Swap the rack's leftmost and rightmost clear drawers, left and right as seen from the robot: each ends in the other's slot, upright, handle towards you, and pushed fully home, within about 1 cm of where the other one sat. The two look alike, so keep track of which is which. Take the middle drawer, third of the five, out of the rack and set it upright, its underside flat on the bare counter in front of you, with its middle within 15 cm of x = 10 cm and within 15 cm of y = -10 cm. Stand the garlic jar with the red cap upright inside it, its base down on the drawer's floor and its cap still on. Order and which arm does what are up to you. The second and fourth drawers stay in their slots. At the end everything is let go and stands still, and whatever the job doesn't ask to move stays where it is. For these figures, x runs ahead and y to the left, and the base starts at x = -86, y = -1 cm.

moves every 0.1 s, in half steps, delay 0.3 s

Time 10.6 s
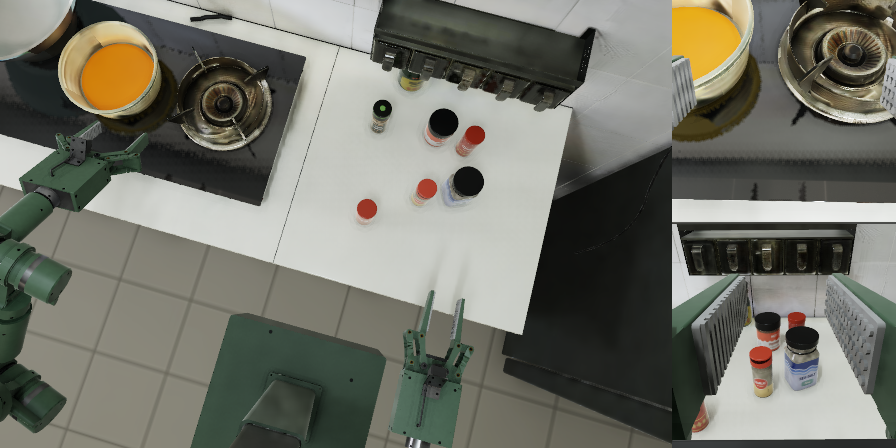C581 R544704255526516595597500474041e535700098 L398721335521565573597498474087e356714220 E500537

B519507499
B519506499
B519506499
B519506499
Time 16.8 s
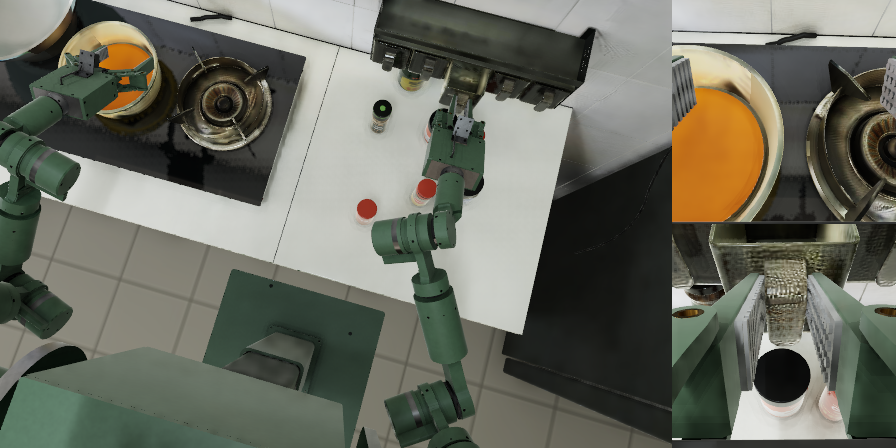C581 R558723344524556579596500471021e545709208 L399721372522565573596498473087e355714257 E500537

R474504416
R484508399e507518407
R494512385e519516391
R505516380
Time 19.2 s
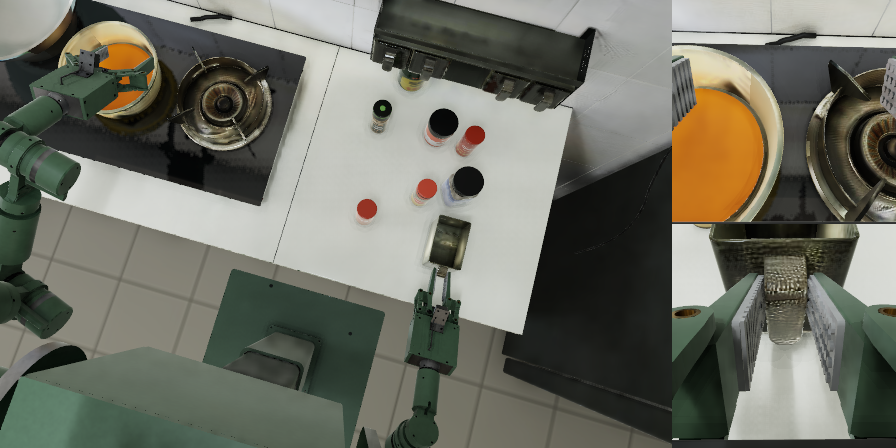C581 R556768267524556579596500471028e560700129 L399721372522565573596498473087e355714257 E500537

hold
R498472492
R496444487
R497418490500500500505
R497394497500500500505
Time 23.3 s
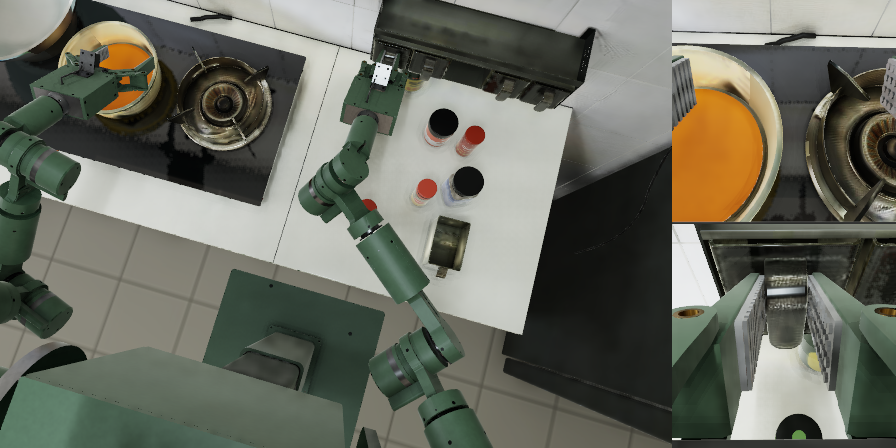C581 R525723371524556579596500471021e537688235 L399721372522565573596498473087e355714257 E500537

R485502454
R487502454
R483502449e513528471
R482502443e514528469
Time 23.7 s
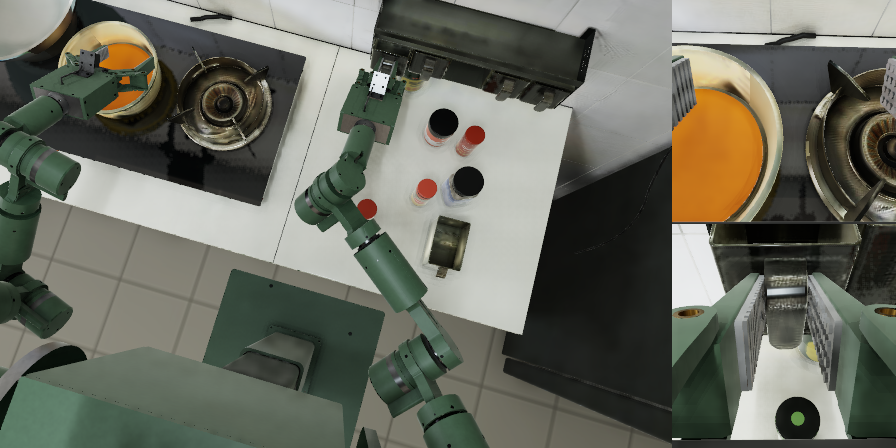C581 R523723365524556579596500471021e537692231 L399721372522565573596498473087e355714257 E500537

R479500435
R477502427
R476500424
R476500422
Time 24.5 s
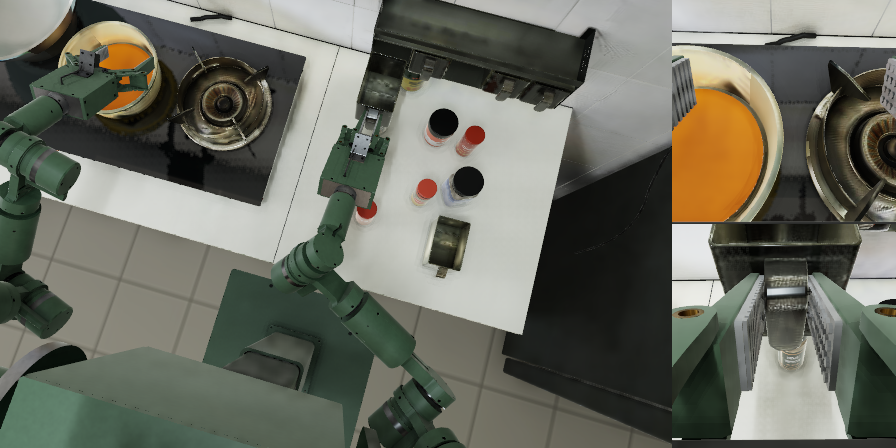C581 R518722335522554581596501473021e542706209 L399721372522565573596498473087e355714257 E500537

R634522452517484495490
R628524453517484495490
R602518479511488495490
R574514506505494496490
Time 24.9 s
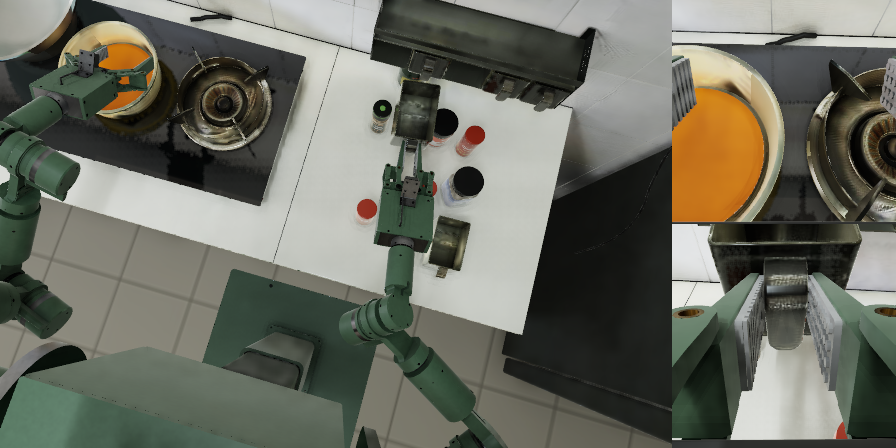C581 R538725324514544589599501484021e563714189 L398721372522565573596498473087e355714257 E500537

R546504529
R525502543
R508498529
R502498508
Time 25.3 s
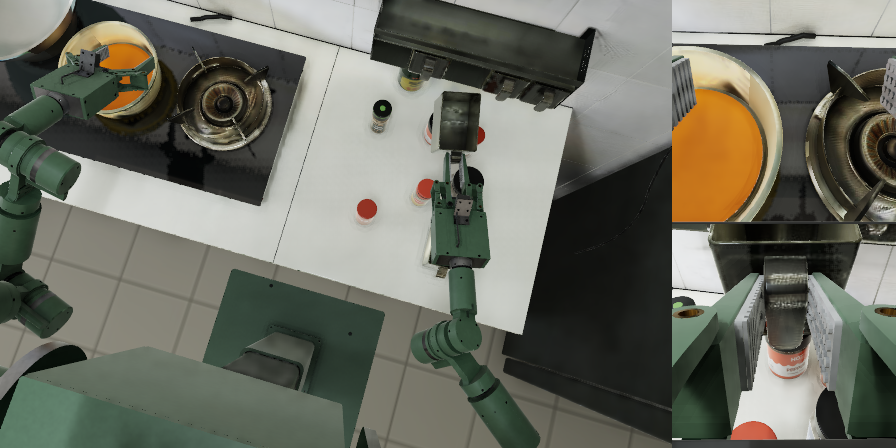C581 R558729322508536593600500492021e584711175 L399721372522565573596498473087e355714257 E500537

hold
hold
R503500512
R507502525
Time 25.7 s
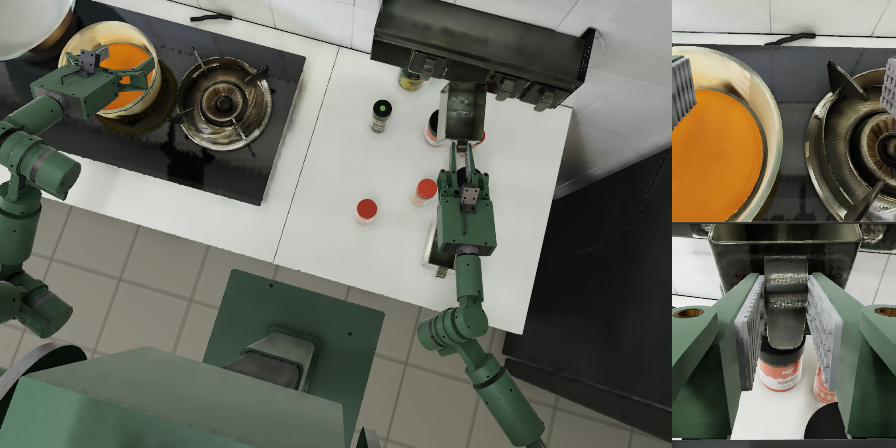C581 R559728326508536593600500492021e585711179 L399721372522565573596498473087e355714257 E500537

R507502523
R507500517
R507502510
R507502504500504500490
R499502504500510500490
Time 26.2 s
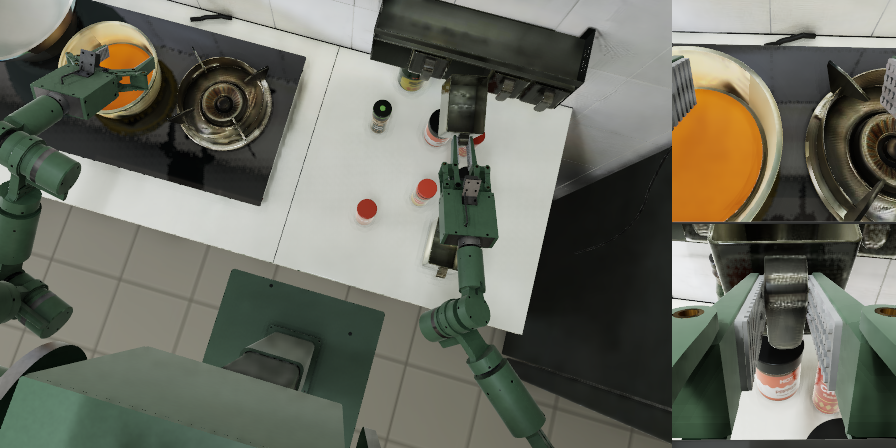C581 R561729331508536593600500492021e585711182 L399721372522565573596498473087e355714257 E500537

R488504508500514500490
R482504509500518500490
R478502510498520501490
R479498512496516501490
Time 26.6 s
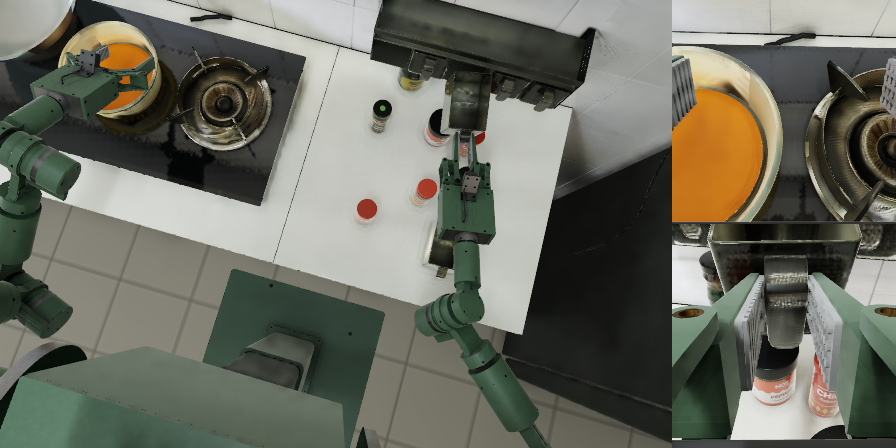C581 R561729332513536592599500487021e582712184 L399721372522565573596498473087e355714257 E500537

R480496512495514504490
R488490510489508505490
R494484508485502504490
R501480512485500504490
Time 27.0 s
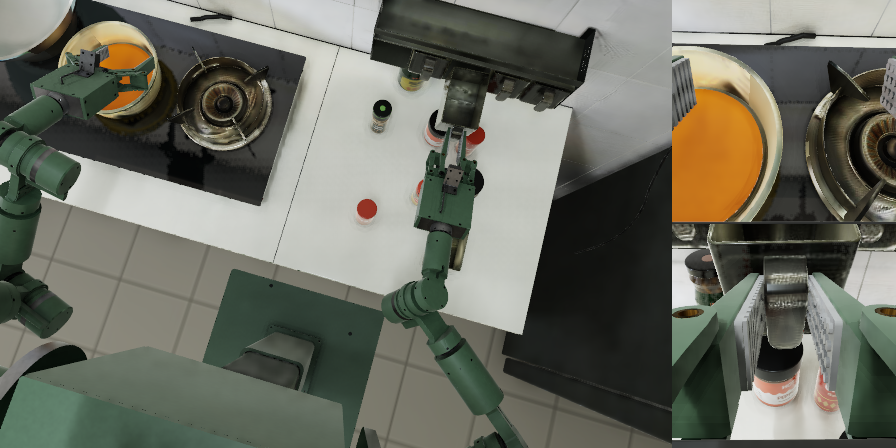C581 R558730334525538589596499473021e570714191 L399721372522565573596498473087e355714257 E500537

R502478514485500506490
R504480520487500506490
R505482526487500504490
R504490515492500502490
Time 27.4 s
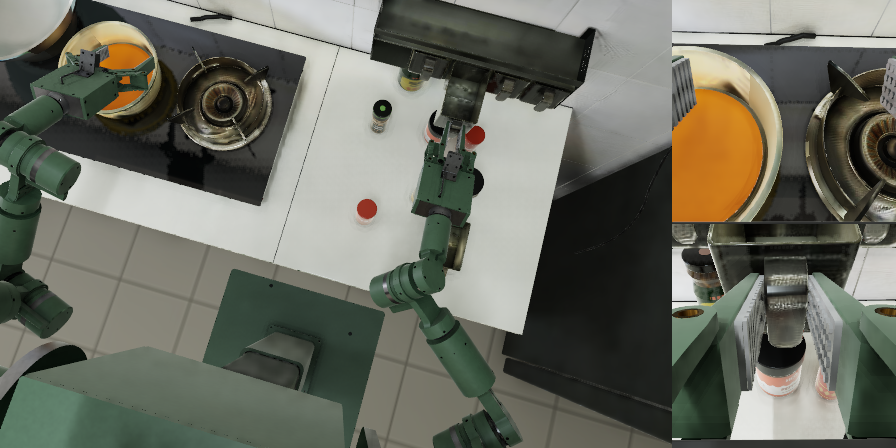C581 R557727336526549583596499471021e565712200 L399721372522565573596498473087e355714257 E500537

R499494504
hold
hold
hold
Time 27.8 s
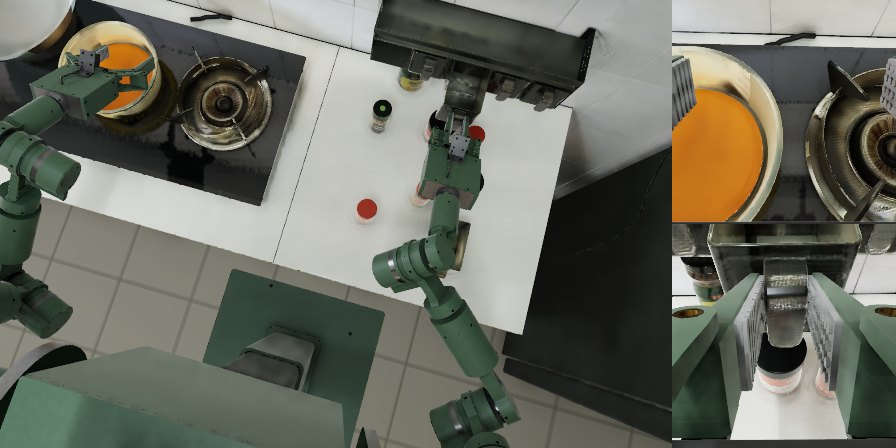C581 R558724339524556579596500471021e564709209 L399721372522565573596498473087e355714257 E500537

R504496515
R509492531496500501490
R511492538
R513494544498500501490
R513498544
R513498544
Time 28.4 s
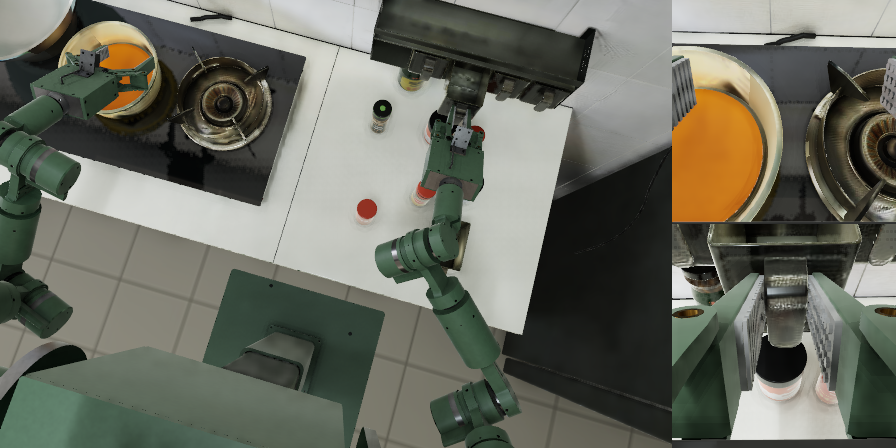C581 R559723345524557578596500471021e565707214 L399721372522565573596498473087e355714257 E500537

R514498542
R513498538
R509498531
R507498523
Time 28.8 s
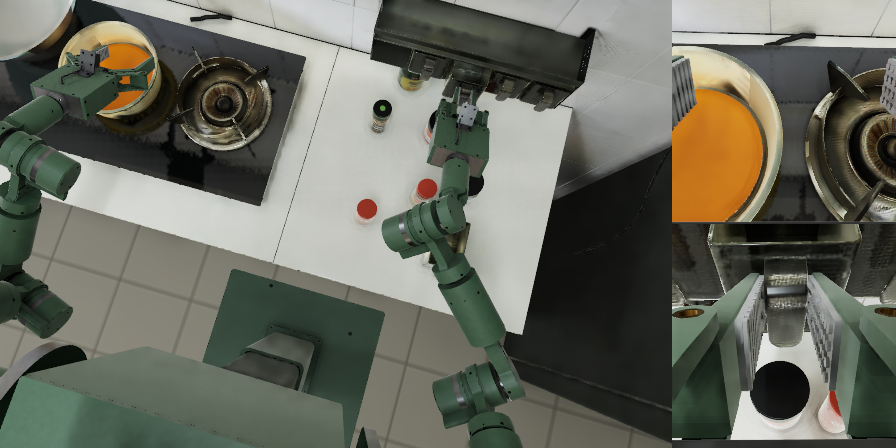C581 R562723354524558578596500471021e565703221 L399721372522565573596498473087e355714257 E500537

R506500513500500500519
R504500507500500500519
R501500504500500500517
R500500500500500500505
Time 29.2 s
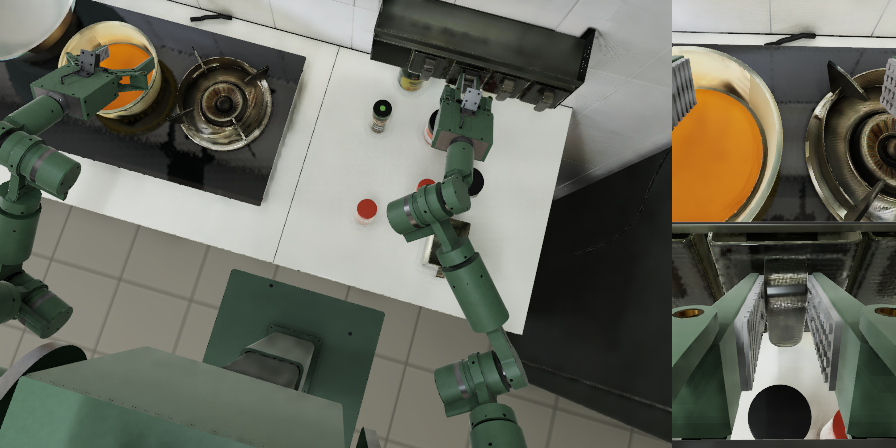C581 R563723359524558578596500471022e565700224 L399721372522565573596498473087e355714257 E500537

hold
hold
hold
R492496473
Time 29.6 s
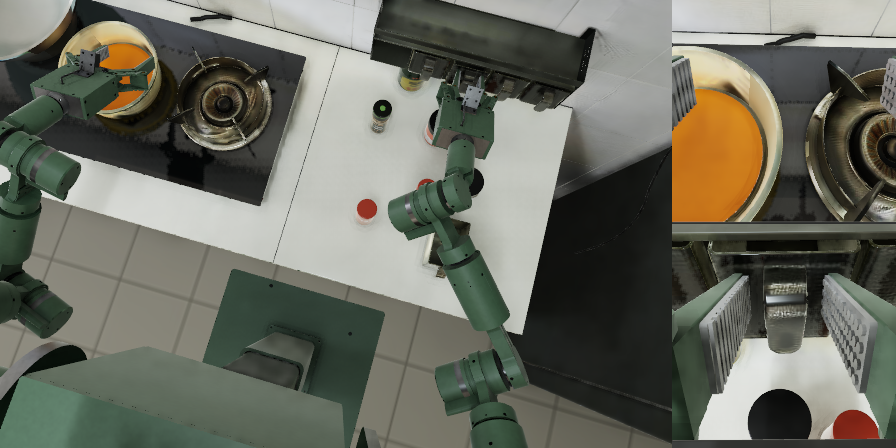C581 R564723360524557578596500471037e566701223 L399721372522565573596498473087e355714257 E500537

R485494448502500499500
R515496437504500499505
R551498429502500499505
R584498443
R604502462
R611500466
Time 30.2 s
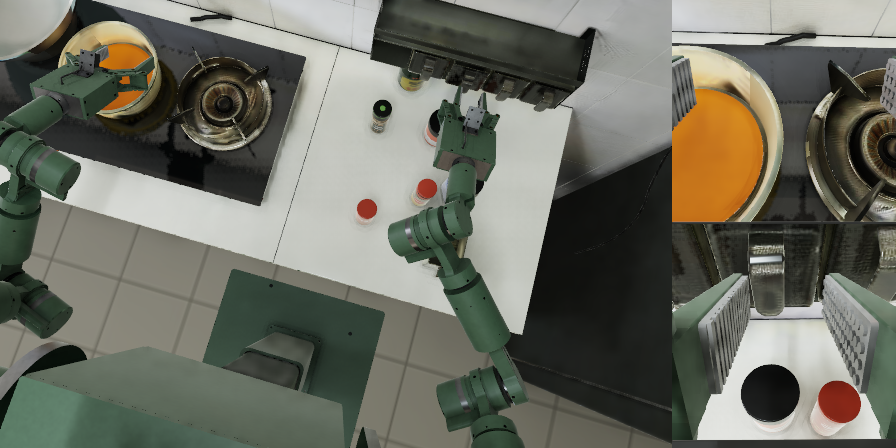C581 R565722349524556579596500471039e568705216 L399721372522565573596498473087e355714257 E500537

R609500467
R591502491
R570504513
R544504531
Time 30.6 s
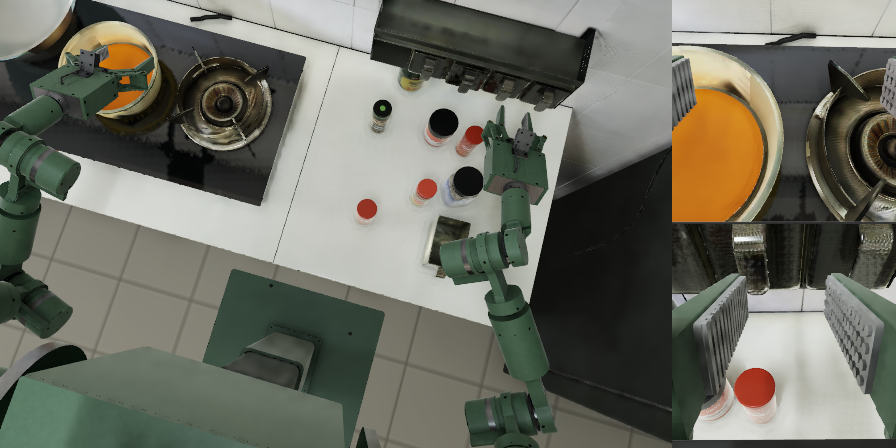C581 R587722340524556579596500472040e580707206 L399721372522565573596498473087e355714257 E500537

R523506543
R510502537500500500494
R508498529500500500494
R504498515500500500471
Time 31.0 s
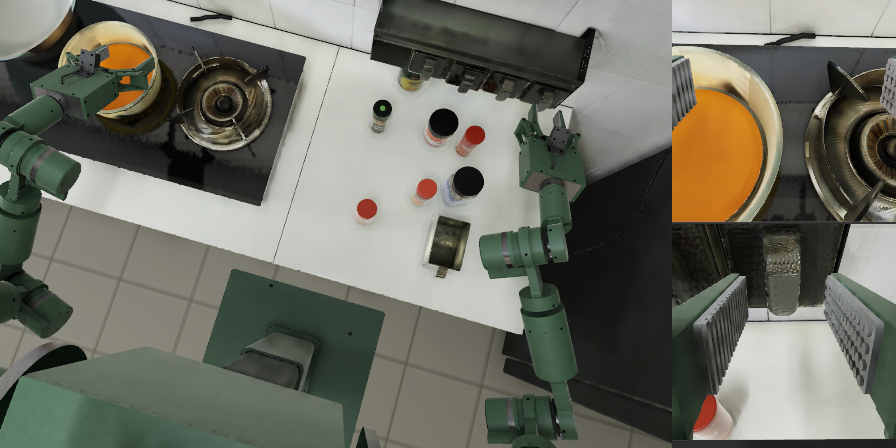C581 R600723344524556579596500471040e587705206 L399721372522565573596498473087e355714258 E500537

R501498504500500500476
R500500500500500500487
R500500500502500499490
R500500500502500499490
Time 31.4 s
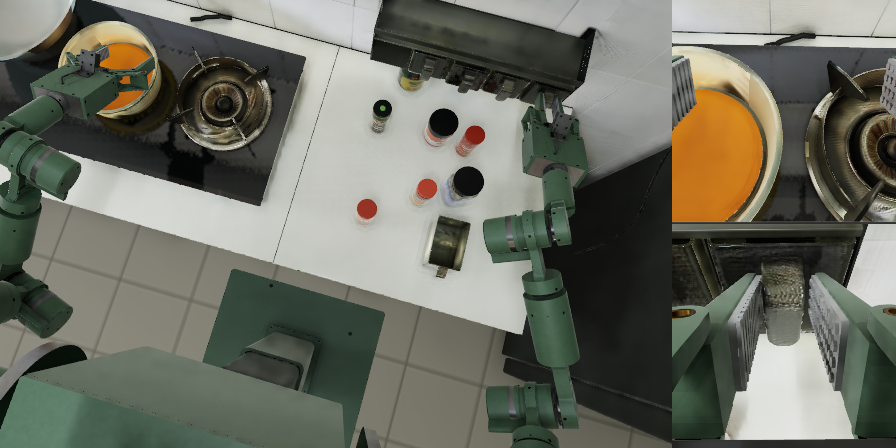C581 R602723348524556579596500471021e587703210 L399721372522565573596498473087e355714258 E500537

R500500500500500500490
hold
hold
hold
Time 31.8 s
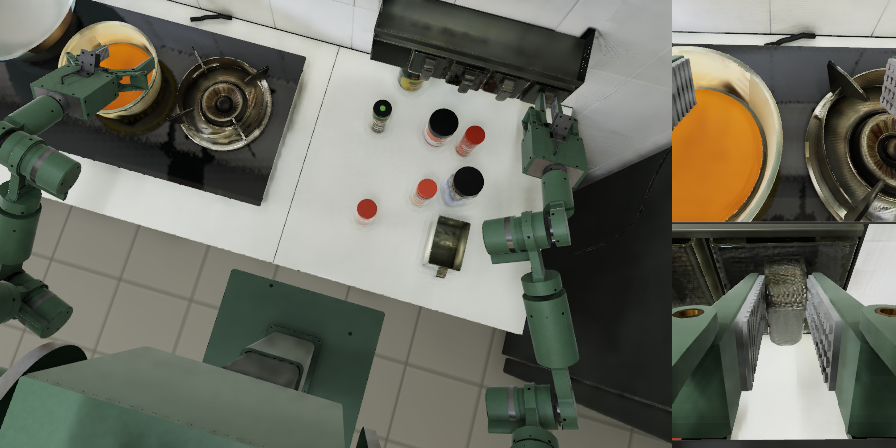C581 R602723348524556579596500471021e587703209 L399721372522565573596498473087e355714258 E500537

R494500479
R488500460
R487500454
R485500454
R483500447
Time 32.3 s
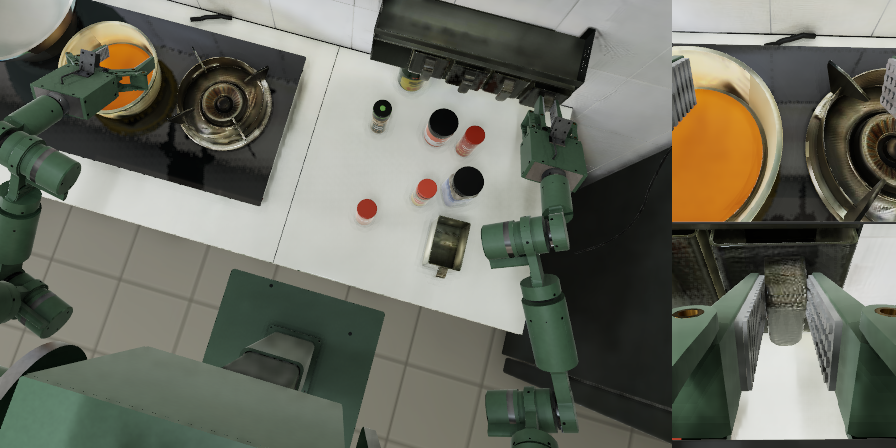C581 R601723345524556580596500471021e587704207 L399721372522565573596498473087e355714257 E500537

R482500438
R480500431
R477502426
R476500422
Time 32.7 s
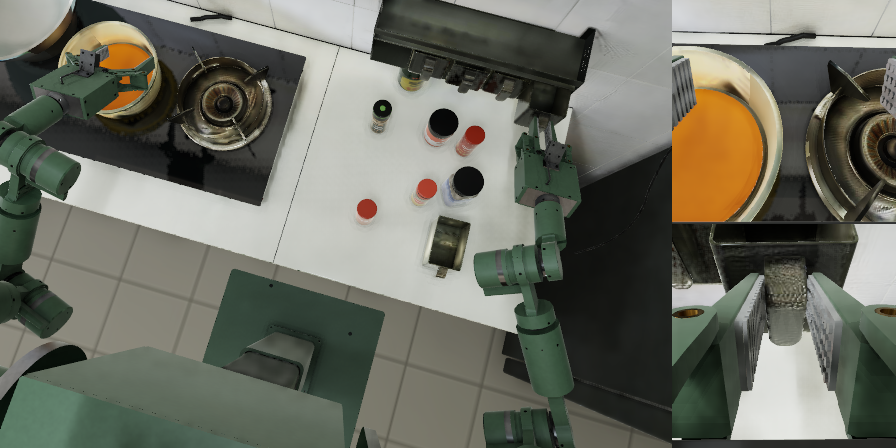C581 R597723334524556579596500471021e587708198 L399721372522565573596498473087e355714257 E500537

R474500418
R442502444502496499490
R411506473506494500490
R398508500508492500490
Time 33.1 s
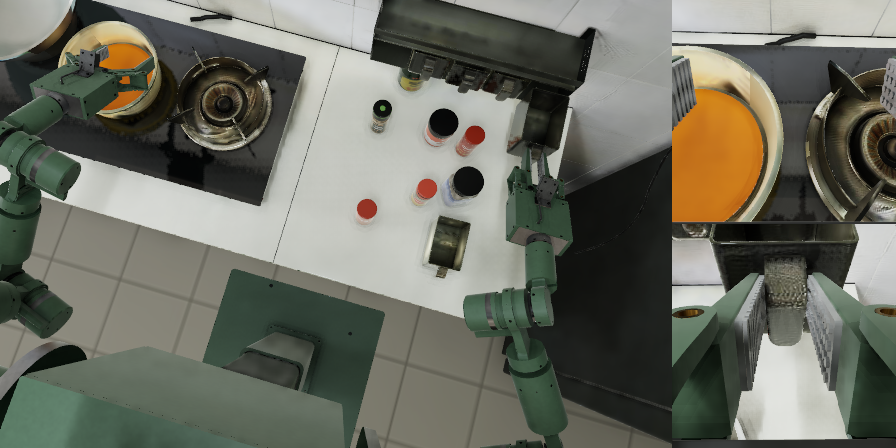C581 R592723318524555580596500471021e585711185 L399721372522565573596498473087e355714257 E500537

R393510520508490498490
R393510526508490498490
R395508526508492500490e438510503
R395508526510492499490e438508503
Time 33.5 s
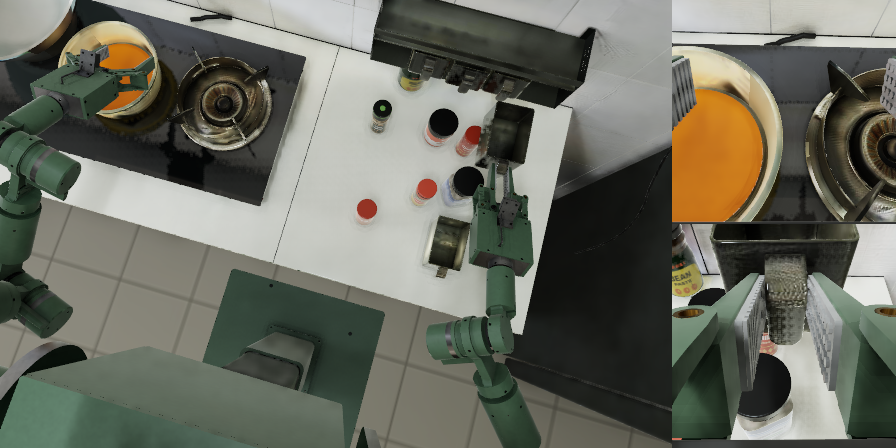C581 R574724314521551583597500476021e577714178 L399721372522565573596498473087e355714258 E500537

R395510526510490499490
R395512526508490500490
R394510528508492498490
R396508528508492498490
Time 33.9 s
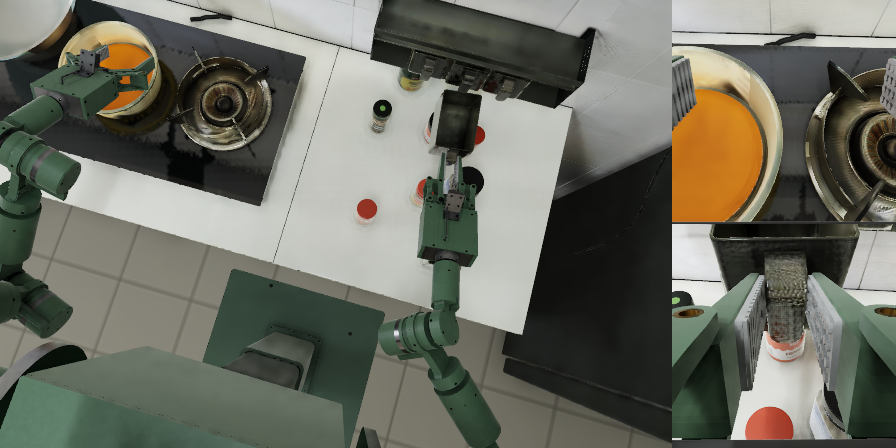C581 R551725320516545588598500483021e565716180 L399721372522565573596498473087e355714258 E500537

R398508527510492499490
R429508535508494498490
R458508541504494499490
R487502548
